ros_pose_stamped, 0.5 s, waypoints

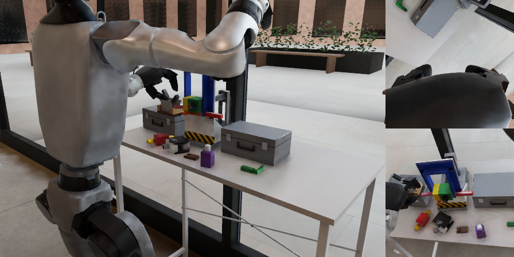R 344 -220 395, 60 8 -80, 54 69 48, 52, tips -27 55 130, -29 116 127, -56 47 56. L 357 99 172, 64 -26 -72, 64 -33 69, 27, tips 11 60 125, 9 93 130, 44 34 51. Camera -389 -638 381, 72 62 -30, 65 -76 0
right_pose: {position: {x: 0.3437, y: -0.2196, z: 0.3955}, orientation: {x: 0.357, y: 0.878, z: 0.161, w: 0.277}}
right_gripper: {position: 0.0517}
right_thumb: {thumb_x: -0.0272, thumb_y: 0.0552, thumb_z: 0.1298}
right_index: {index_x: -0.0290, index_y: 0.1163, index_z: 0.1270}
right_middle: {middle_x: -0.0563, middle_y: 0.0472, middle_z: 0.0560}
left_pose: {position: {x: 0.3572, y: 0.0989, z: 0.1721}, orientation: {x: 0.786, y: 0.493, z: 0.217, w: 0.304}}
left_gripper: {position: 0.0274}
left_thumb: {thumb_x: 0.0110, thumb_y: 0.0600, thumb_z: 0.1251}
left_index: {index_x: 0.0090, index_y: 0.0927, index_z: 0.1298}
left_middle: {middle_x: 0.0438, middle_y: 0.0341, middle_z: 0.0514}

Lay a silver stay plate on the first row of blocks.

right_pose: {position: {x: 0.3437, y: -0.2197, z: 0.3955}, orientation: {x: 0.357, y: 0.878, z: 0.161, w: 0.277}}
right_gripper: {position: 0.0582}
right_thumb: {thumb_x: -0.0271, thumb_y: 0.0560, thumb_z: 0.1298}
right_index: {index_x: -0.0288, index_y: 0.1158, index_z: 0.1269}
left_pose: {position: {x: 0.3942, y: 0.1280, z: 0.1695}, orientation: {x: 0.670, y: 0.673, z: -0.028, w: 0.313}}
left_gripper: {position: 0.0330}
left_thumb: {thumb_x: 0.0108, thumb_y: 0.0606, thumb_z: 0.1250}
left_index: {index_x: 0.0090, index_y: 0.0923, index_z: 0.1297}
